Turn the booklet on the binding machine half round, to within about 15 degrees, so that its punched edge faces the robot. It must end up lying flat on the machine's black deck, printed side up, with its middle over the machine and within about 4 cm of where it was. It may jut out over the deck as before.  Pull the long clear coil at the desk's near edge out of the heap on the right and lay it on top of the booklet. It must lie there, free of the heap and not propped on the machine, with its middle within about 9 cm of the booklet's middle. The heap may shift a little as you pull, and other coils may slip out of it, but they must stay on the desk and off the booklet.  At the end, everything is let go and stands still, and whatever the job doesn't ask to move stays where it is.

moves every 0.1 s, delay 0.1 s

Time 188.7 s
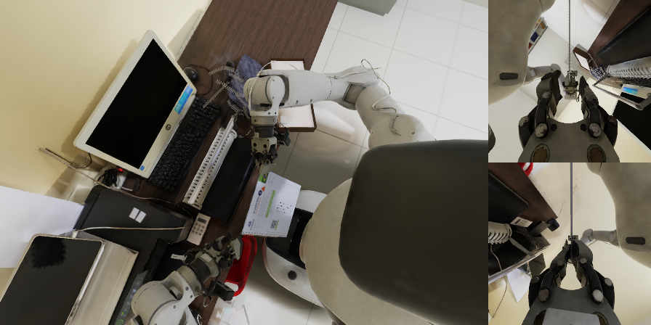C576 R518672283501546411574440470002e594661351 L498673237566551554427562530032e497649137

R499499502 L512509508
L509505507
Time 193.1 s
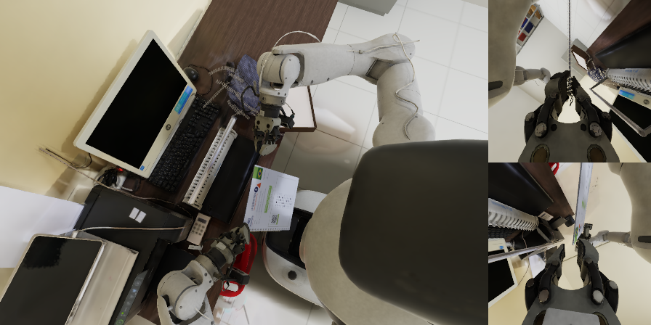C576 R516670300482559421570452447023e607638359 L506684245563546562429566524002e497645134

R500511525512515502500 L510524501502488490499
R501513526512515501500 L510524502502488490499
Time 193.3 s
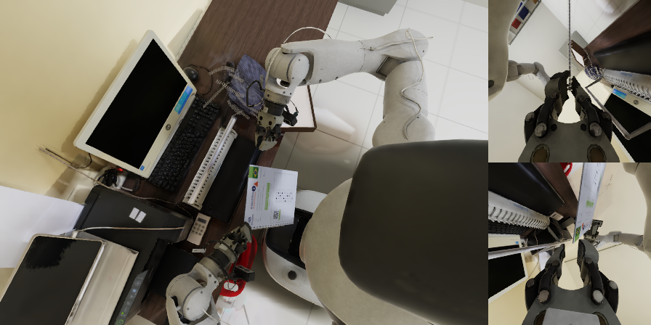C576 R516672305472565429565458436023e612634359 L507688245560540569431570519002e500646131

R502513526512514500500 L510524502502488490499
R502515526512515500500 L510523502502488490499
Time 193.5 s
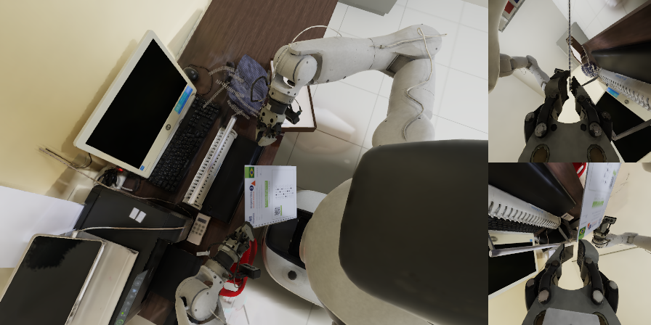C576 R516674310465570438558464426023e617630358 L508692246556535575434574515002e503647130

R502516525511515500500 L510524501502488490499
R504518525511515498500 L510524502502488490499
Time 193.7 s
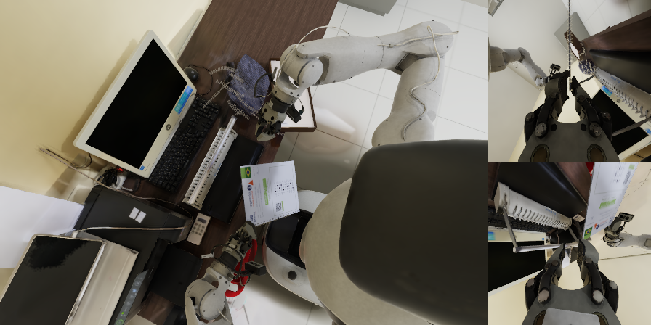C576 R515677315458575449549471418023e621627357 L510697247551530580438578510002e506649128

R503518525511515498500 L510524502502488490499
R503518523510515498500 L510522503503488490499
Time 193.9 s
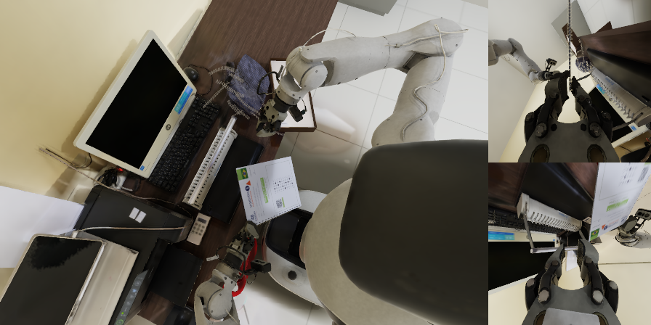C576 R516681321453579460539478411023e624624356 L511701248545525585443582506002e508651127

R504519522510515497500 L510522504503488490499
R505520521509515496500 L510521505502488490499
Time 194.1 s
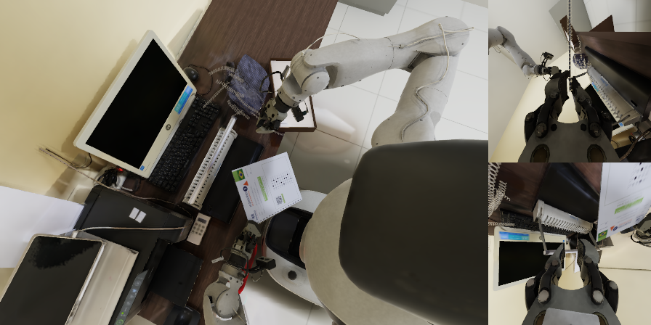C576 R516684326451582471529484405023e625622355 L512705248539521590448585503002e510653127

R505520519509515496500 L510520505502488490499
R507524519509515494500 L509520505503488490499
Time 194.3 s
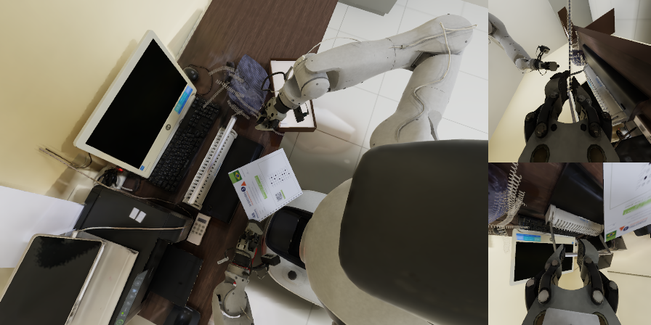C576 R516687330449584482518490402023e625619355 L513709250532517593453589500002e513656127

R509527517510516493500e481474504 L509520505503488490499
R510527515509516493500 L508519507503488490499
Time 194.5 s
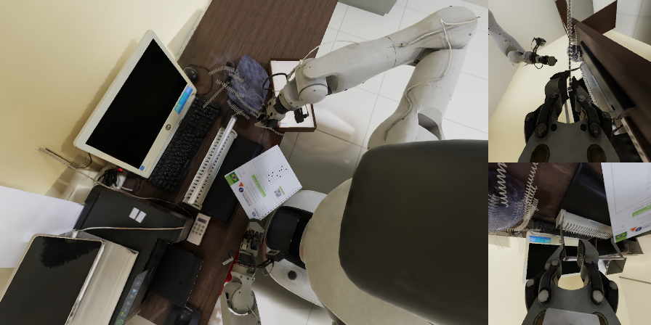C576 R516690335450586494506496400023e623615356 L514713251524513596460591498002e516659127

R511526511508515493500 L508518507503488490499
R509523510507515494500e476498507 L507517508503488490499
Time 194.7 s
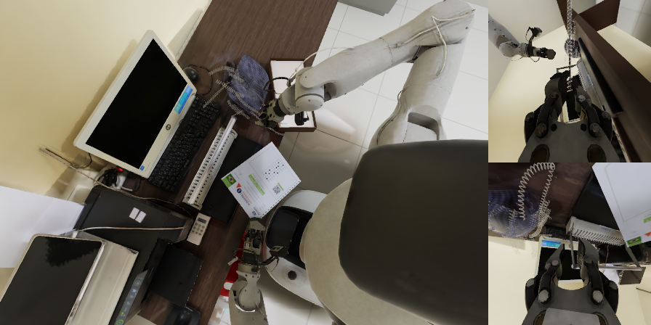C576 R518695338453588506493503400023e619612357 L515716252515509598466594496002e518662128

R509523508506514493500e470493506 L507517508503489490499
R510523507506514492500 L505515510503488490499e509516511
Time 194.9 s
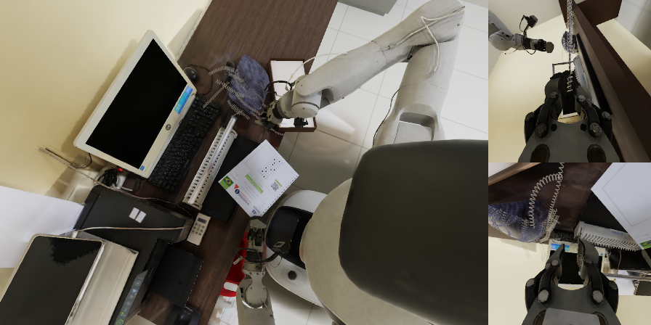C576 R519699341458589515482508402023e614612358 L516720254507507600473596495002e521666130

R510522506507515493500 L504515510503488490499e508516512
R510521504507515493500 L504514511503489490499
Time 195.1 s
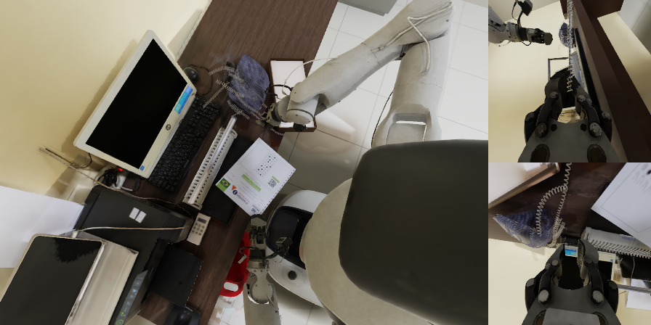C576 R520703343464590524471514405023e607610359 L516723256498505600480598495002e523669132

R510520502505514492500e443473494 L501512511503489491499
R506514500503508495500e450466490 L503508507502493494499
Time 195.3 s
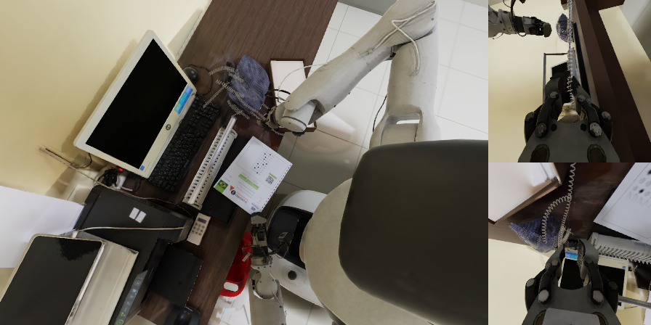C576 R522707343471591531461518410023e599609360 L515726258490503599487599495002e525672134

R506509506506507495500e449463484 L502506506502494495499
R506507505506508495500 L499505507502494495499
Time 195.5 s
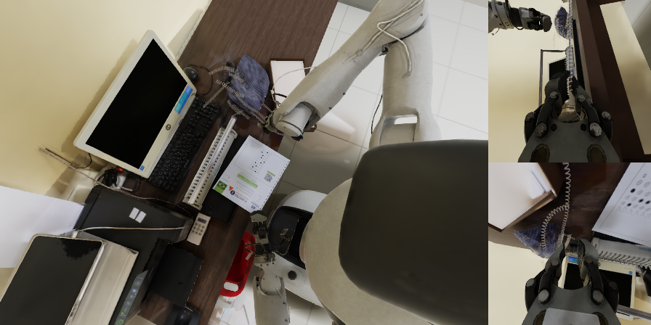C576 R523709343476591534456521413023e589603358 L516727259485503599491600496002e528674136

R504507503505506496500 L499504508502494495499e500507510
R504507502503505496500 L499503506502495496499e497505509
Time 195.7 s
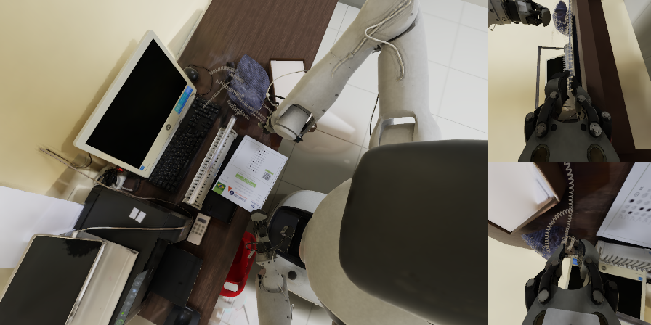C576 R524711344481590538451525416023e582599355 L515729260481502598495600497002e529676137

R502504501502504498500e480491490 L502502505501498498499
R501503501502504498500e482493491 L501501504501498499499
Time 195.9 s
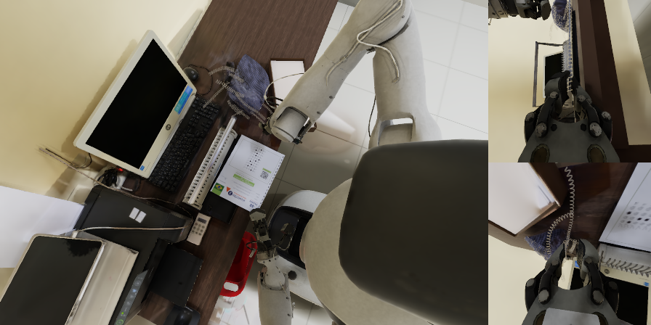C576 R525712344484590540449527418023e577597353 L515729261478502597497600497002e528677139

R503504501503504497500 L499501504501497498499
R503505501503505497500 L500502504501497498499
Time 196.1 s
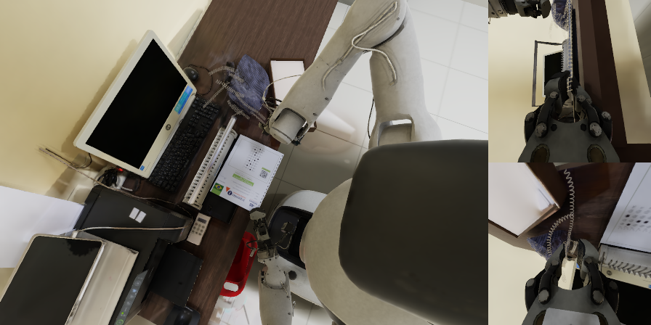C576 R526712344487590541447529420023e574596352 L515730262476502597498600497002e528677140

R503505499501504498500 L500501503
R501502500 L501500502e495501504
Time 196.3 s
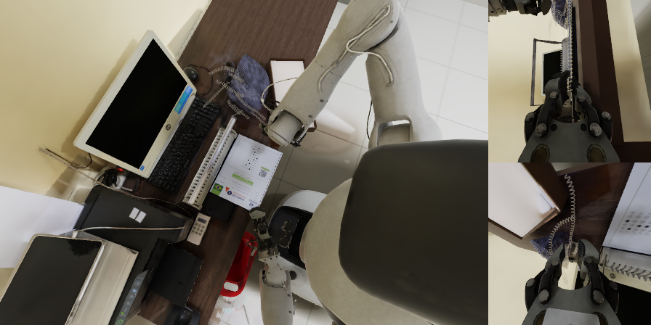C576 R526714344490590543444531423023e571597351 L514730262474502597500600498002e529678140

Re493494494 Le494500503
Re493494494
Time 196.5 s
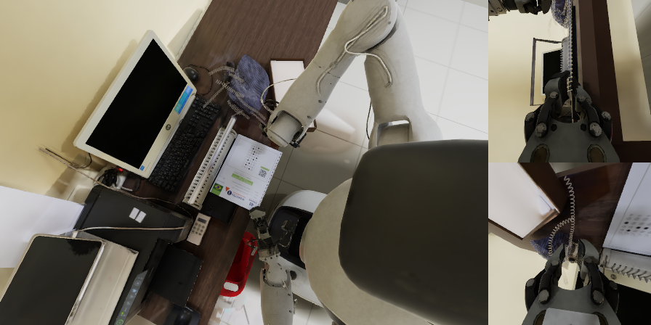C576 R527714344491590543444531423023e570597350 L514730263473502596500600498002e528678141

R499499502
hold
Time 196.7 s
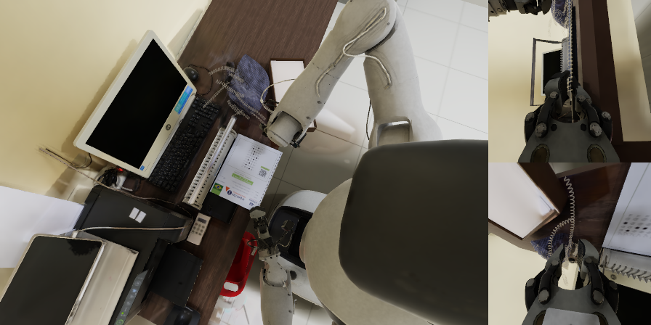C576 R527714344491590543444531423023e569596349 L515730263474502596500600498002e528678141

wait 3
R501506502 L500500500501500499526
R501512503 L500500500501500499526
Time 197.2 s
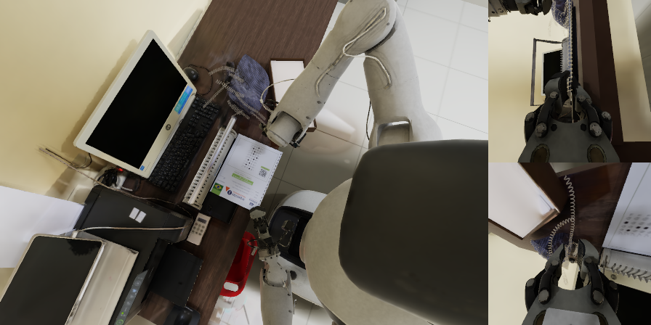C576 R526714344491590543444531423023e569596349 L515730263474501596500600499005e528678141

R501515503500501499500e481500490 L500501500500500500519
R501515504e477497486
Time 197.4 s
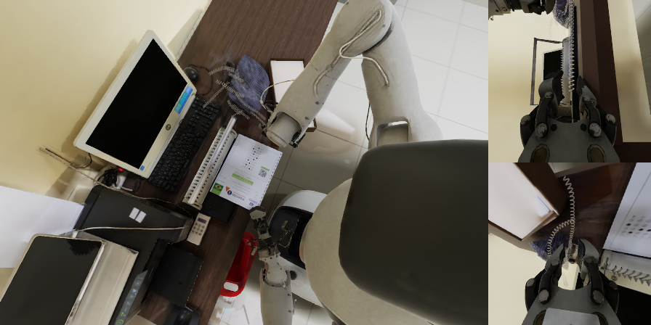C576 R526717344491590543443531424023e567597349 L515730263474501596500600499025e528678141

R499512507 L501502496
R500513507501501500500 L502504491e494496497
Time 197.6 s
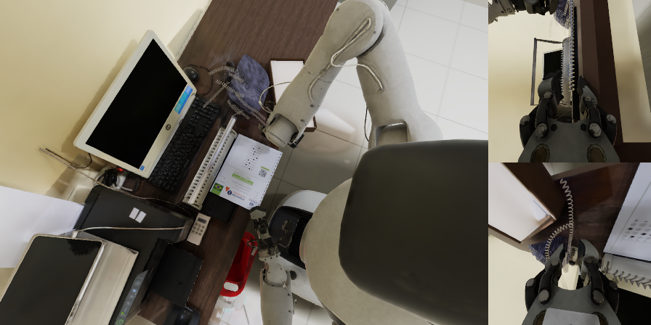C576 R526719345491590543443531424023e563596347 L515730263474501597500600499026e528678141

R500514507e482501488 L501505484e493493494
R500514506e478498484 L501505480
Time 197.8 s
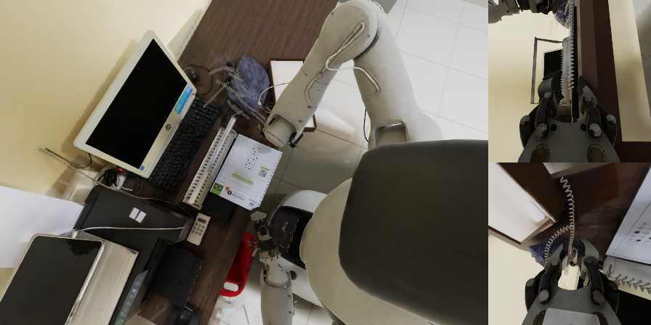C576 R526722347491590543442531424023e561597346 L515730261474500596500600500026e527677140

R499511509 L498503472
R499511507 L498502468
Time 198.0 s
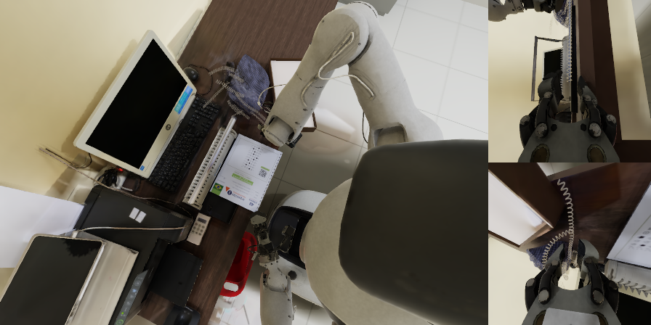C576 R526725348491590544442531425023e557597343 L515731256474500597500600500026e526676138

R500508504 L499502477
R499507503e488500490 L499498483
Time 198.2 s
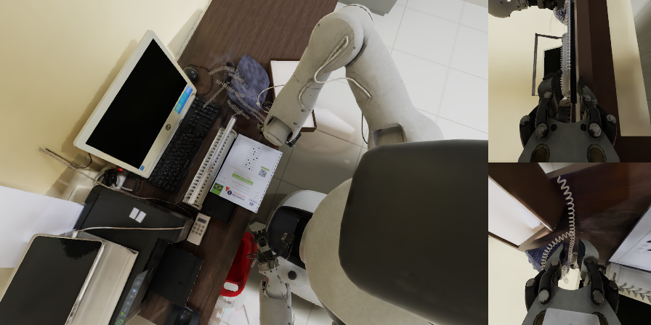C576 R525726349491589544442531425023e555598342 L514732250474501596500600499026e526673135

R499507503e486499488 L499494483
R499506505 L499495483
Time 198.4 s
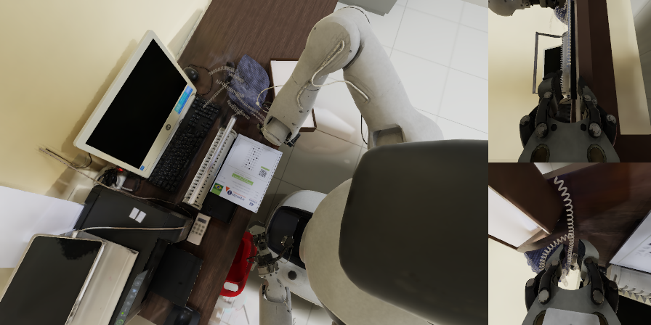C576 R525728350491590544442531425023e554599341 L514731247474501597500600499026e525671133

R500505504 L499496486
R500504502 L499497490
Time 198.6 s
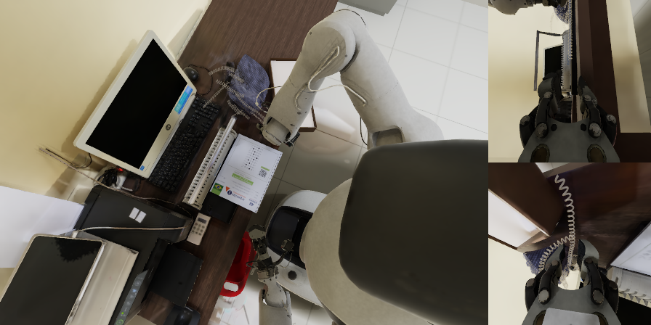C576 R525729351491589544442531425023e552599340 L513730244474501597500600499026e525670131

R500503501 L500496492
R500502501 L500495494
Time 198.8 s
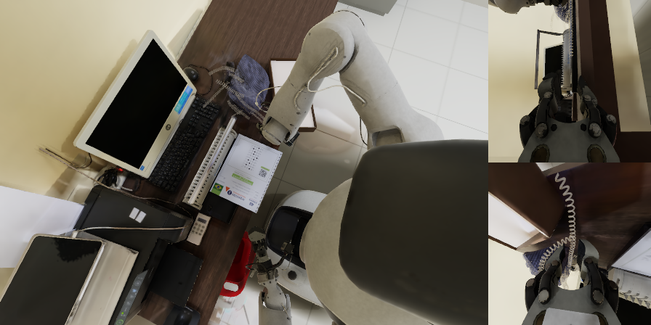C576 R525730351491589544442532425023e552599340 L513729243474501597500600499026e525668130

R500502501e494499494 L500494495
R500502501e494499494 L500494495
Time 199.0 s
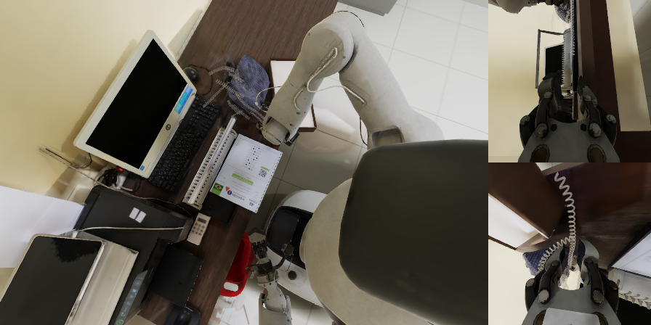C576 R525730351491589544442531425023e551600340 L513729242474501597500600499026e525667129

R500502501 L500494495
R500502501 L500495495
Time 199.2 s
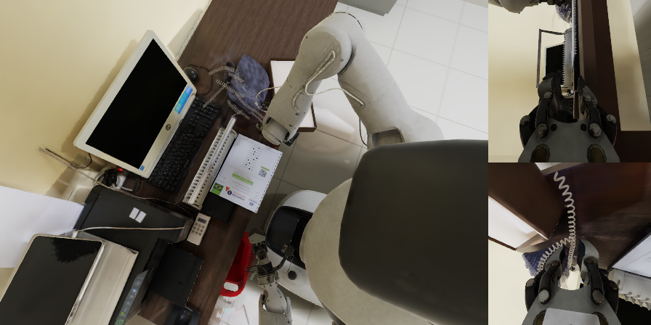C576 R525730351491589544442531425023e550599339 L513727241474501597500600499026e525666129

L500497497e505497495
L500498499e505499497
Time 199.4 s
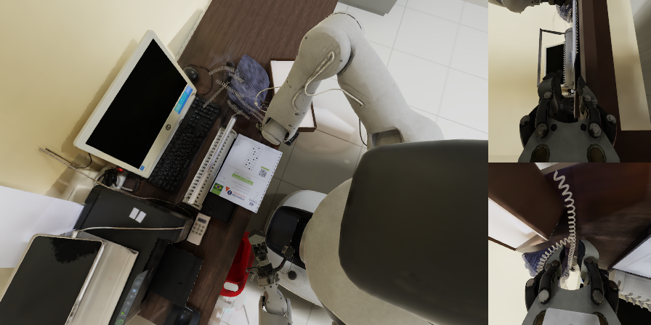C576 R525730352491589544442532425023e550600339 L513727240474501597500600499026e525666128

hold
hold
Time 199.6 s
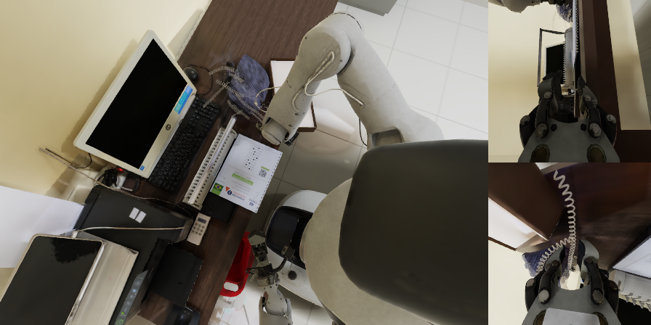C576 R525730352491589544442532425023e550600339 L513727240474501597500600499026e526666127

hold
hold
R500500500500500500476
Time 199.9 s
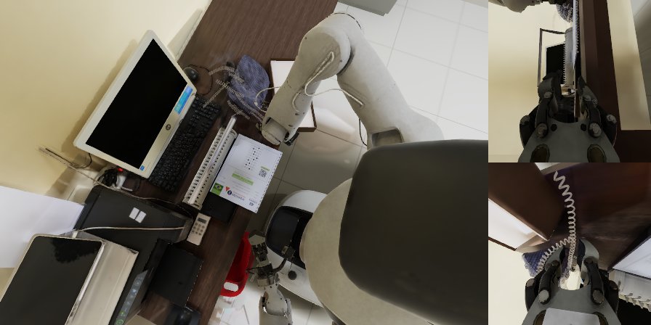C576 R525731352491589544442532425023e550600339 L513726240474501596500600499026e526666127

R500500500500500500476
R500500500500500500488
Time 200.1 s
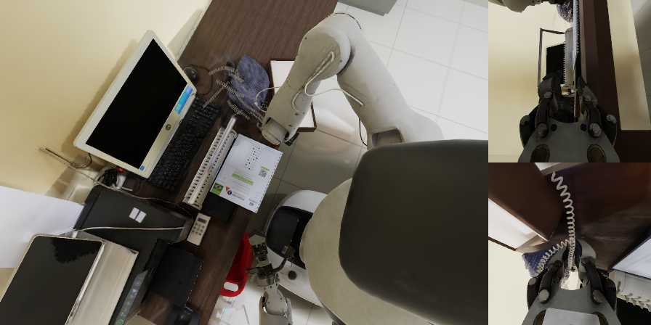C576 R525731352491589544442532425010e550600339 L513726240474501596500600499026e526666127

R500500500500500500492
R500500500500500500493
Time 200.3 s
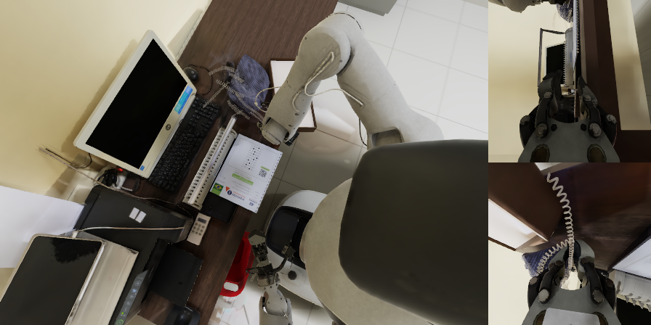C576 R525731352491589544442532425008e550600339 L513726240474501596500600499026e526666127

R500500500500500500493
R502501498
R504501497
